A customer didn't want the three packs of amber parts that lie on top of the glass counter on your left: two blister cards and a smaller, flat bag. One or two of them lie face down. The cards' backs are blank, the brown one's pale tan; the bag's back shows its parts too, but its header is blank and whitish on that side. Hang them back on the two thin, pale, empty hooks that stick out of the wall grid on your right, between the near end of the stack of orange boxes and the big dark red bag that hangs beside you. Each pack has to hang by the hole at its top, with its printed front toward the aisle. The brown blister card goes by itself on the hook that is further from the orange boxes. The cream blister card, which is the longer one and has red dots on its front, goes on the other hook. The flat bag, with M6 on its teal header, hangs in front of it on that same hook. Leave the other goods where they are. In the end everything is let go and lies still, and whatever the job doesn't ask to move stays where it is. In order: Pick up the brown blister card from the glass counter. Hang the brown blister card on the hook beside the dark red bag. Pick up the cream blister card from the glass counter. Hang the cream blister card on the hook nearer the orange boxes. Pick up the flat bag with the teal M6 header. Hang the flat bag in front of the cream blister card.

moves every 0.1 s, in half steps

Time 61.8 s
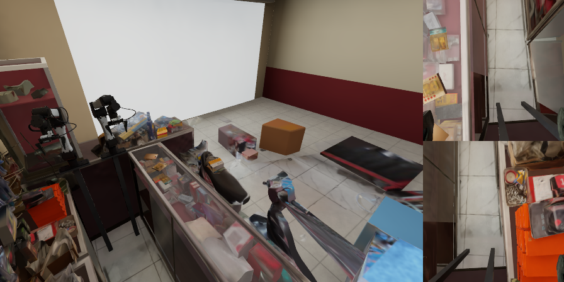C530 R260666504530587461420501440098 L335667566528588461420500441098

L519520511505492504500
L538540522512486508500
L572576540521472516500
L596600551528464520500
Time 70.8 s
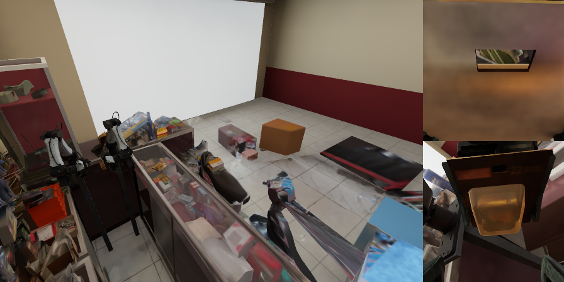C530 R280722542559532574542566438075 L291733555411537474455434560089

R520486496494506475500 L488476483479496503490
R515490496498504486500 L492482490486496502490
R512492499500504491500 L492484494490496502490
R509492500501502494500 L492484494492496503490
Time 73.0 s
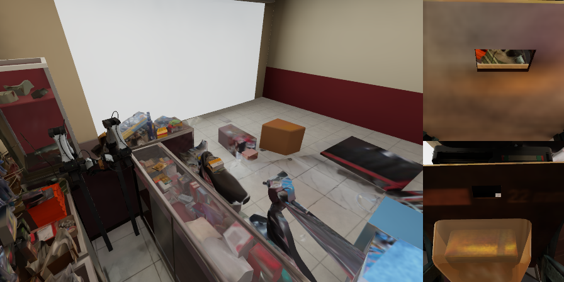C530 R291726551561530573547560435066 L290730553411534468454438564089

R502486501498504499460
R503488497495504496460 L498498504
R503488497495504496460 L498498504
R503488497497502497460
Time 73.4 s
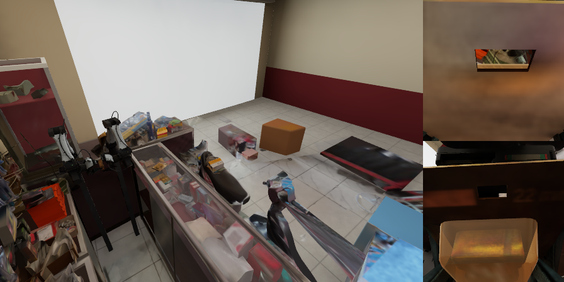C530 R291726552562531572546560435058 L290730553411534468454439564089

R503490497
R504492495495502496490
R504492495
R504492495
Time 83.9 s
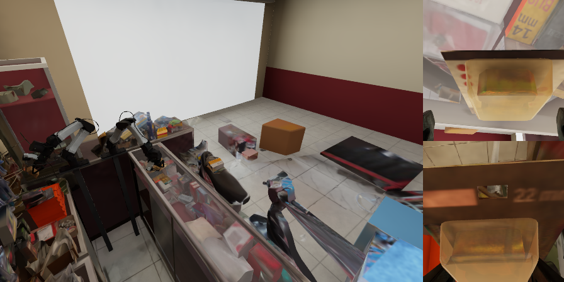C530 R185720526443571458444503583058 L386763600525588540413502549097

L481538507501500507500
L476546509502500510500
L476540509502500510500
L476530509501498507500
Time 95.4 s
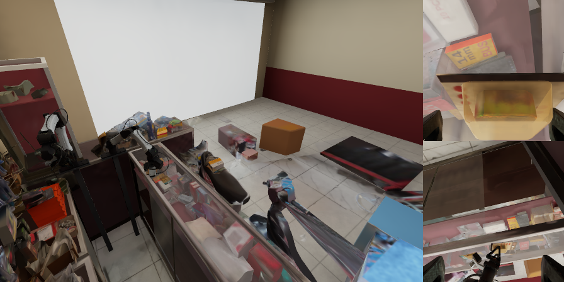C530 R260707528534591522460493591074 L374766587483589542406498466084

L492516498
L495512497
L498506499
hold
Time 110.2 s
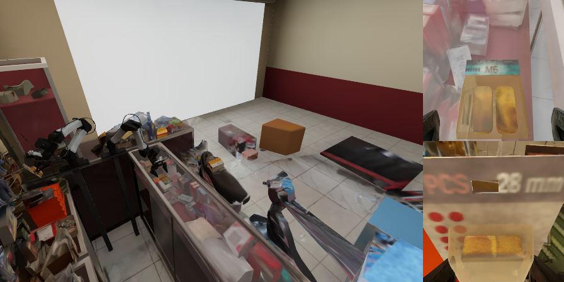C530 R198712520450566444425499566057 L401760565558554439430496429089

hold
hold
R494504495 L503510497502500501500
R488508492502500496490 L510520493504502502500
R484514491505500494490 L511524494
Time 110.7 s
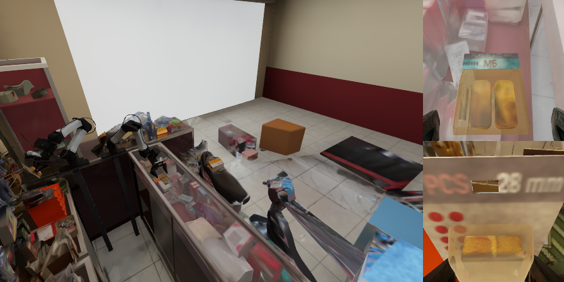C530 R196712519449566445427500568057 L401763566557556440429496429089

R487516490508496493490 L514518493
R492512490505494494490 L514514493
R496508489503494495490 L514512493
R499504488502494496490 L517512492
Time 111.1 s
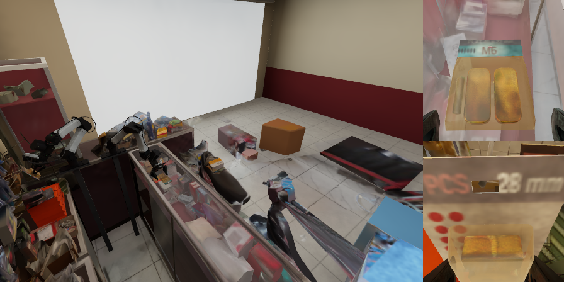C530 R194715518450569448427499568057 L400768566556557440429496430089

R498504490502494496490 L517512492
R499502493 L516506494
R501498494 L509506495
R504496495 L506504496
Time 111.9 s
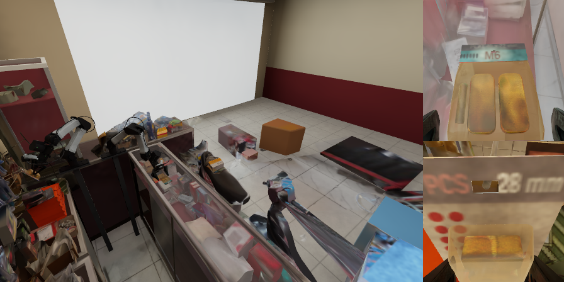C530 R193716517452570447426500567057 L402769565557555439428497430089

R501494498 L501504498
R501496498
R501496498
R500496500 L501504503
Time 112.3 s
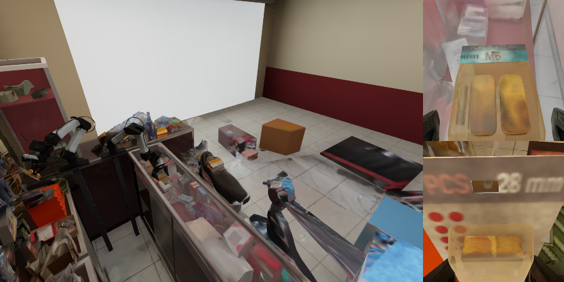C530 R193716517453571447425500567057 L403769565557555439428497430089

R498496499 L501504503
L501504503
hold
R500496500
R498496499
R498496499
R498496499 L499506502
R498494499 L498508504
R496494498 L497508503
R496496498 L497508503
R495496496 L495508502
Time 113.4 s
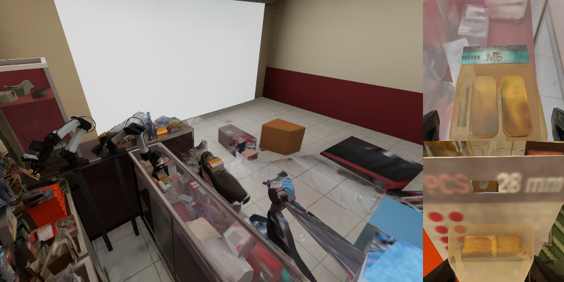C530 R193716517453571448426500567057 L403769565558555439429497430089

R494496493 L496506500
R493498490 L496506500
R492500488 L495508502
R493500490 L497508503
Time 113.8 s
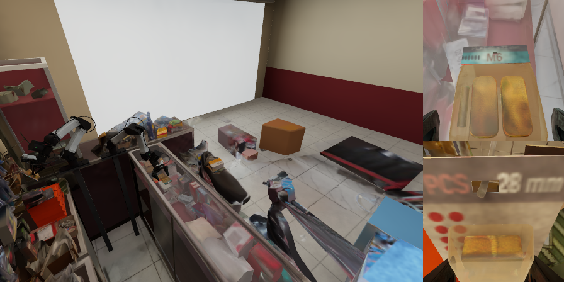C530 R192716517452570447426500567057 L403769565558554439429497430089

R496500494 L495508502
R500498496 L495506502
R500498496 L495506502
R500498496 L496508500
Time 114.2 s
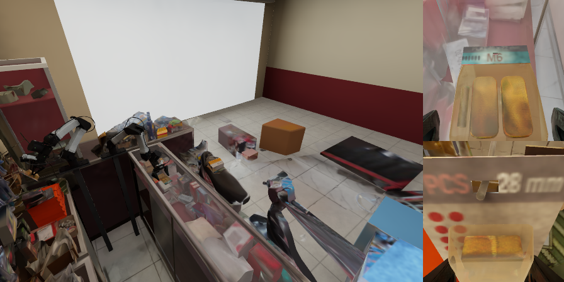C530 R192716516452570447426500567057 L403769565558554439429497430089

R500498496 L496508500
L495506502
L495506502
L495506502
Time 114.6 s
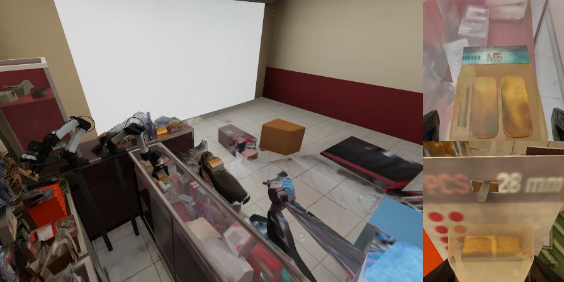C530 R192716516453570447426500567057 L403769565558554439429497430089

L495506502
L495506502
L495506502
L496506500
R497504492497504503490 L496506500499500502492
R492508488493508506490 L495506502499500502492
R487514485491514509490 L495506502501500503484
R485518489491518511490 L493506501501502503484
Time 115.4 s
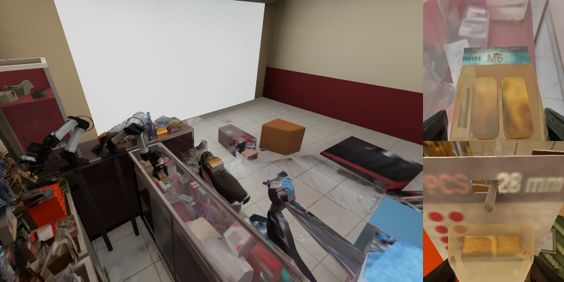C530 R191718513450568446427500568057 L403769565558554439429497430072

R480516486490520513490 L493506501501502503484
R477516487489522515490 L496504500501502503484
R475514486491524516490 L494504499501502503484
R475514486491524516490 L496504500500502500492
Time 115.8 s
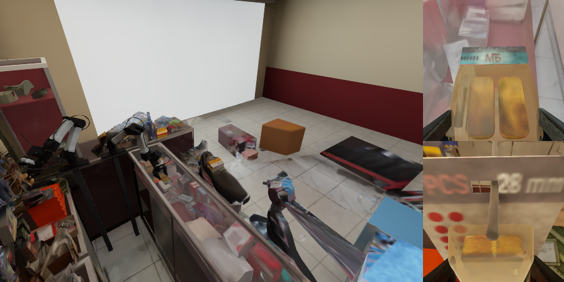C530 R188720509441561447433500574057 L403769565558554439429497430065

R475514486491524516490 L496504500500502500492
R475514486491522516490 L494504499501502503492
R477512487490522517490 L496504500
R478512490492522518490 L496504500
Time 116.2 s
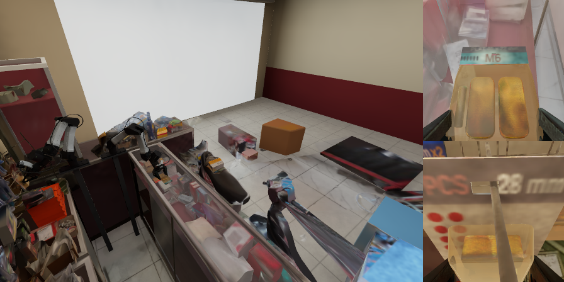C530 R184722505431552449441501581057 L403769565558554439429497430065

R486508498496516514514 L496502500
R493504506499510506513 L496502500
R499502511500506504511 L496504500
R500510513505504503500 L496504500
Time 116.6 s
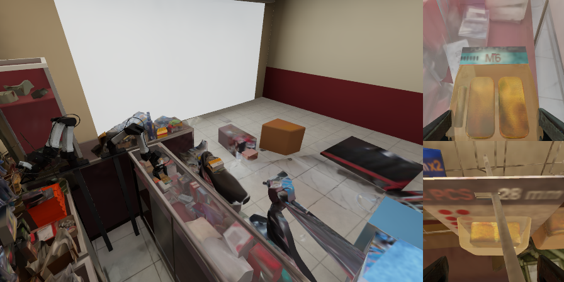C530 R182721503428548450444501583069 L403769565558554439429497430065

R500510513504504502500 L496504500
R500510513504504502500 L496504500
R500510513504504502500 L497504501
R501512512 L497502501
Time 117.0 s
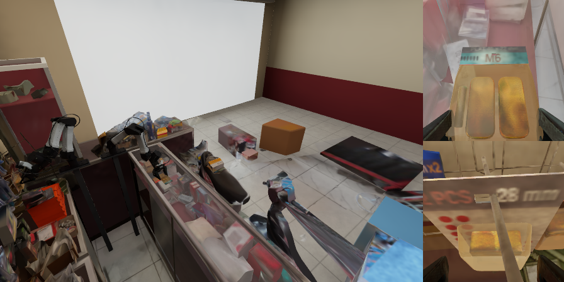C530 R182721504427547451445500583069 L403769565558554439429497430065

R501512512 L496502500
R502512510 L496504500
R501510507 L496504500
R501506503 L496504500
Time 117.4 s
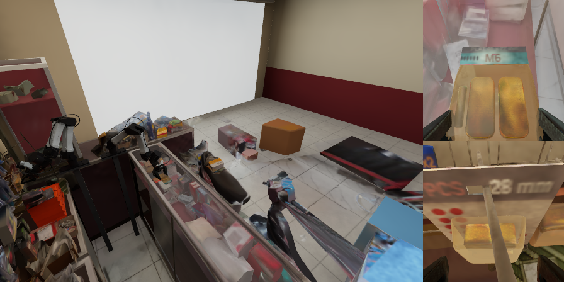C530 R182722505426548453446499584069 L403769565558554439429497430065

R502504501 L497502501
L496504500
L496504500
L496504500
L497504501
L496502500
L496504500
L497486501
L496470500
R514494509503492499500 L491438491501504498490
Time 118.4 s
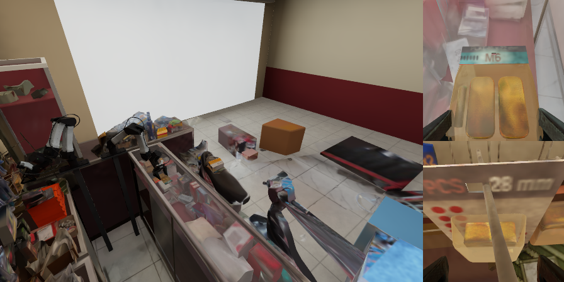C530 R183722505426548453445499584069 L403768565557556440429497430065

R526488516503484499500 L483408484500506496490
R549472527497470501500 L463388450499520484490
R568462529496456500500 L450370413495534472490
R580458528497448497500 L435358378492550459490
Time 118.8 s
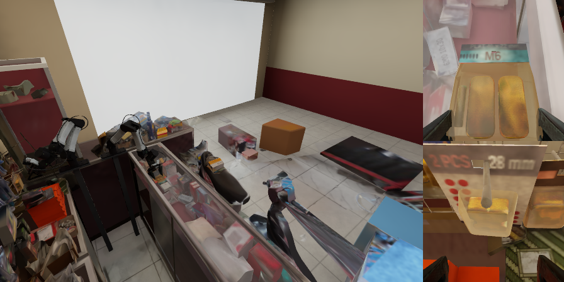C530 R190719512433550444435498576069 L391765560549561438423496436065

R584454519498444495500 L431346363489558453490
R597444481507442470514 L421346365484562449490
R609422445513442447514 L411348369482564448490
R633400421512446431507 L395356379481564450490
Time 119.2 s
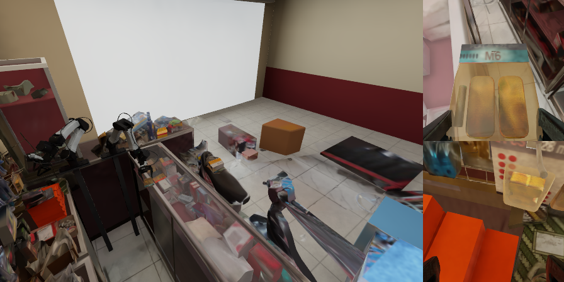C530 R203713512458566437418502557082 L375754542536555425408506461065

R656406420510450421500 L384358383480566449490
R673422439510456421500 L375362394476566447490
R679428455509464423500 L369368402473566448490
R684444474513470429500 L359376415471566449490
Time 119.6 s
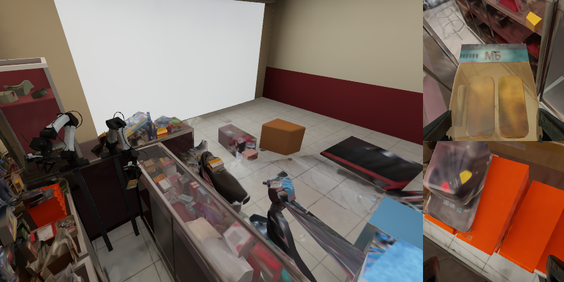C530 R229705504499581442412527539082 L353745527518547414403521491065

R682450487515474434500 L352380425470568451490
R680470501519480440500 L343386439467568452490
R677482513521482444500 L339388448463568452490
R671500521525486445500 L334396463462568454490
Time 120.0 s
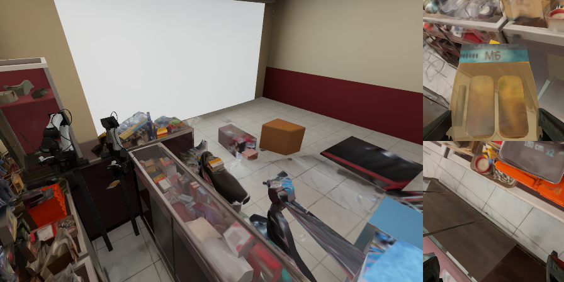C530 R257705504528584454416545530082 L328739519495539408409537521065

R667508524526490448500 L329404474461568456490
R660528536533492451500 L356410482461560460490
R650550547540492457500 L384416484463550465490
R615560551540494466500 L433422487468532474490
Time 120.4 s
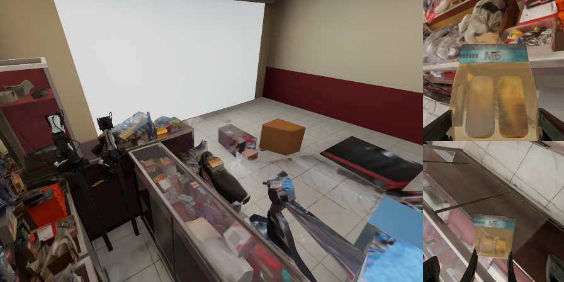C530 R283711508549580466425559531082 L306736518474534410424550541065

R587558551537496473500 L466424489471520482490
R549530533526498481500 L485426489474512486490
R526510521517498488500 L490426489475510488490
R513498510509498491500 L490426489475510488490
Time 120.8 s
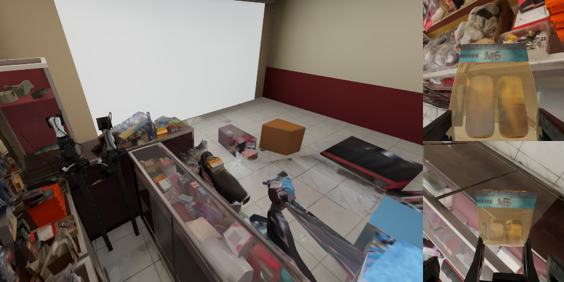C530 R290717512555580475430560538082 L304735518473533410427554542065

R510496507505496494500 L490428489476510491490
R509498509504496495500 L491440491479510493490
R507498508504496495500 L492462494487506494490
R506498505504496495500 L495480497493504497490
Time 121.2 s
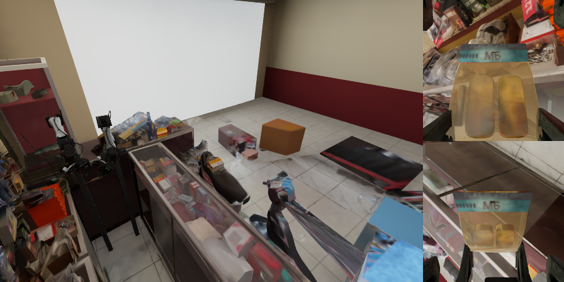C530 R291717513557579477431561539082 L303728516470526408430560540065

R505498504 L499488497
L503494499
L503498499
hold
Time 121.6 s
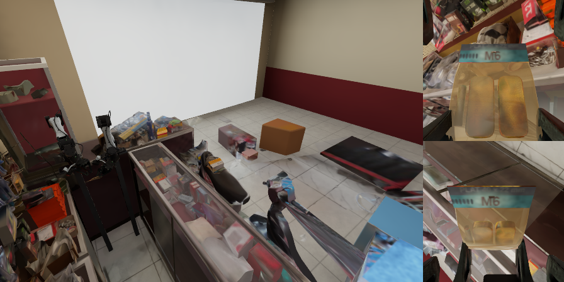C530 R291717514558579479431561539082 L303727516469525408431561540065

L503498499
L503500499
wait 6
R510514492497502503500
R520530485496504505500
R523544484497506507500
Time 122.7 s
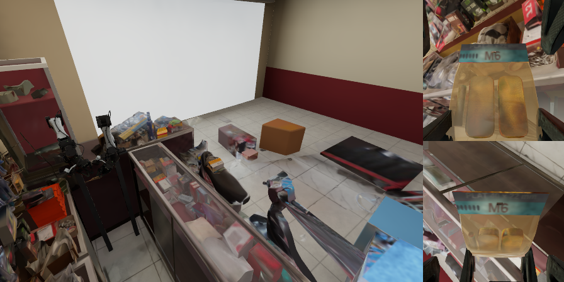C530 R294718512559578478431563537082 L303727516469525408431561539065

R519550487498508508500
R511546490498510508500
R506542492498510508500
R505536494499508506500
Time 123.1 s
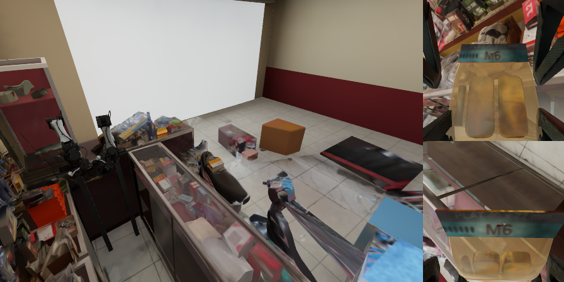C530 R298724510557578475431562537082 L303727516470525408431561539065

R504532495499506506500
R498524499502506505500
R495516502502504505500
R493508501500504504500
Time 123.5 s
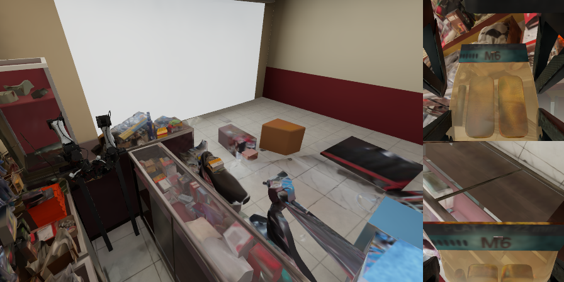C530 R299726509556579475431562538082 L303727516470525408431561539065

R493504501
R493504501500504504460
R493504501500504504460
R496500498499504502460
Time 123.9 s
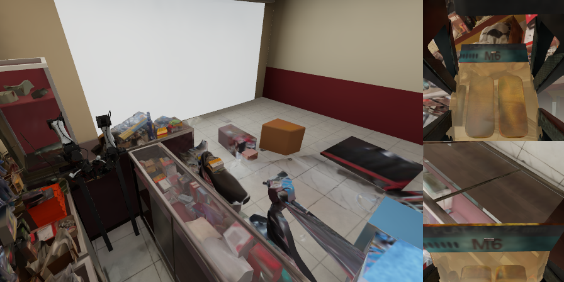C530 R299727509556579475431561538068 L303726516470524408431561538065

R498500499499504502460
R496500498499504502460
hold
hold
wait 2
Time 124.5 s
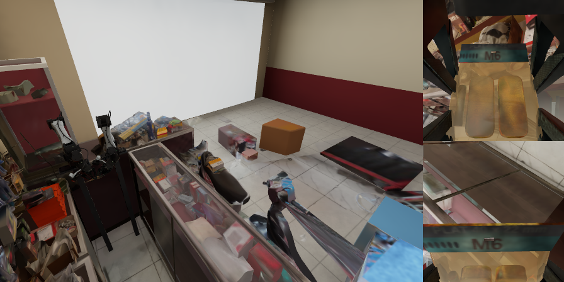C530 R299727510555580475430560539068 L303726516470524408431561539065

L500502500502500501525
L500500500502500501525
L500500500500500500516
R503498503 L501496498
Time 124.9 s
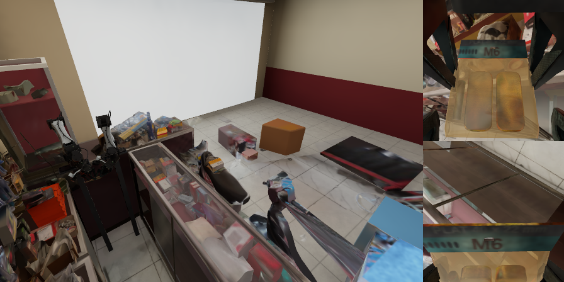C530 R298727509553580473431560540068 L303727516470525408430560539089

R502498505 L501496498
R502498505
R502498505 L504494511
R502498505 L509490524
R497496492 L520488547500498500500
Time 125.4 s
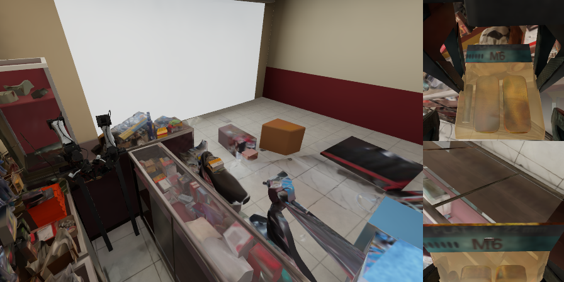C530 R298727509553580473431560540068 L304725517470524408431561538089

R489496480 L531494567502496501500
R466464460490498502490 L551500567504488502500
R439430441482502505490 L563504560502482501500
R420386430468502507490 L575508552502476501500
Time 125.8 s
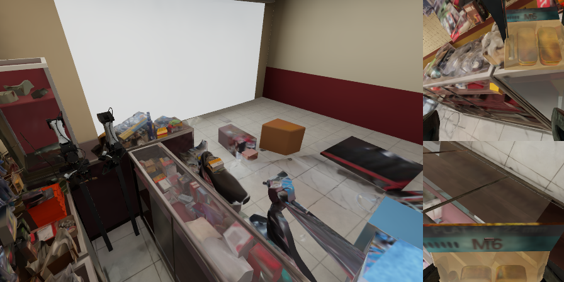C530 R289726507548584474428555542068 L314722526479523405428562531089

R417348422456502504490 L580514550504472502500
R398352431451504511490 L569514541504476502500
R378370440452506518490 L555514534504480502500
R356396454454508527490 L527514523503488503500
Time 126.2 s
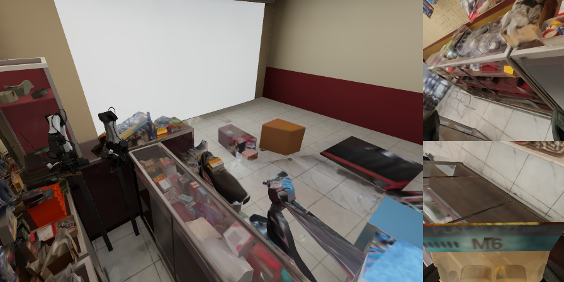C530 R271707499543580457426558535068 L326722531492523403425562521089

R347408460454510532490 L509512513505494504500
R337428476456512539490 L500514509505498504500
R334444487458514544490 L500514509
R329476507465520552490 L500512509
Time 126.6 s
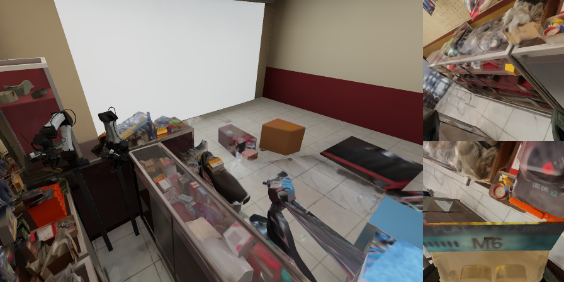C530 R245695497525573436421553530068 L327723532493523403424562521089

R325512525477524560490 L500512509
R327540541487530567490 L498510508
R330548549492534571490 L497510505
R336552559494540574490 L496508505
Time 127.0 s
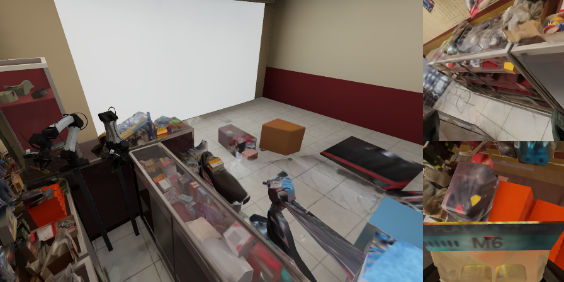C530 R219701504492569428414532540068 L327723533493524403424561521089

R338552569500546577490 L497504503
R359548567504548568490 L499504502
R375542557506548558490
R404528533507540538490
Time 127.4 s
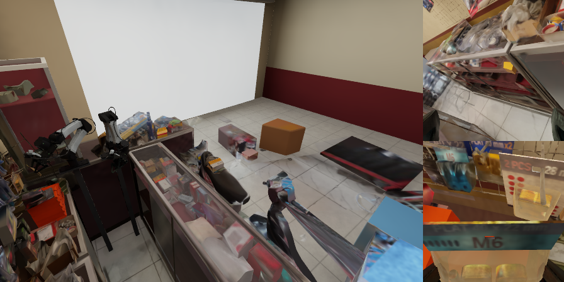C530 R200709513456558431419508558068 L327724533493524403423561521089

R422524517510532522490
R450512508508522512490
R470510508507514508490
R481504507504508506490
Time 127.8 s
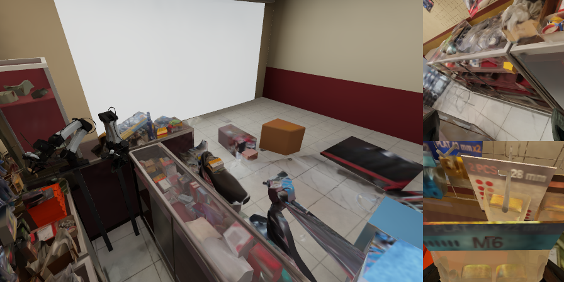C530 R194712514447557437424502565068 L327724533493524403423561521089

R483500503502508505490
R485500504503508503490
R485500504503508503490
R487500505503506503490
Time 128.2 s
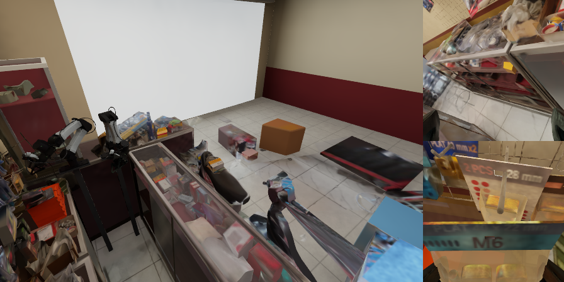C530 R193712514445557439425500566068 L327724533493524403423561521089

R492496503
R496496500
hold
hold
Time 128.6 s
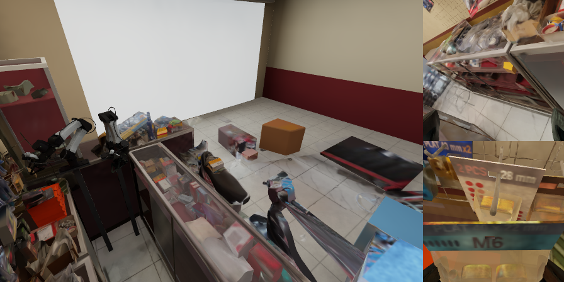C530 R192712514444557440426499568068 L327724533493524403423561521089

R501496498
R501496498
R501496498
R501496498
R501496498
R501496498
R501496498
R494498493498500499490
R488500488496502498490
R488506488
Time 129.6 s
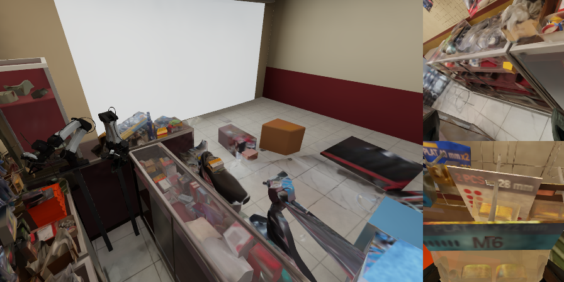C530 R190711513442555440428499569068 L327724533493525403423561521089

R492512490
R496512489503496495490
R498514490503496493490
R503512493503494495490
